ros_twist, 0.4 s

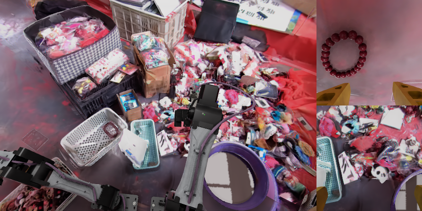R 276 -168 313, 48 1 -88, 3 -100 1, 94. L 105 574 69, 20 -11 -97, 46 89 -1, 46. Camera -100 -50 936, 57 3 -82, 9 -100 2

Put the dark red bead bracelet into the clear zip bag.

right_twist: {linear: {x: 0.000, y: 0.000, z: 0.000}, angular: {x: 0.00, y: 0.00, z: 0.00}}
right_gripper: {position: 0.094}
left_twist: {linear: {x: -0.001, y: -0.001, z: 0.001}, angular: {x: -0.01, y: 0.00, z: 0.01}}
left_gripper: {position: 0.045}
